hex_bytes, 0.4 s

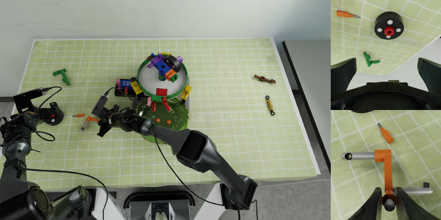R -255 806 305, -63 73 25, 37 1 93, 15. L -456 710 301, -27 79 54, -91 -4 -40, 101. Camera 868, 3 91 41, 100 -3 0

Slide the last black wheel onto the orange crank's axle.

805805807800800800FFF85C83EA7E842A3082700A
